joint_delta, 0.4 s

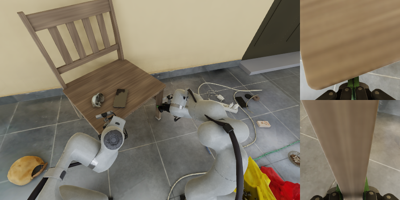R joints -17 24 32 -116 110 160 -137, 686 -116 187, 63 59 -51, 67 -74 -2, 30. L joints -13 -64 -18 -161 14 123 -55, 328 210 385, 55 26 -79, 43 -90 0, 2. Camera -103 10 1146, 66 -4 -75, -3 -100 2

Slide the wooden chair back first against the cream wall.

R500500500500500500500471 L493503503506496495502499
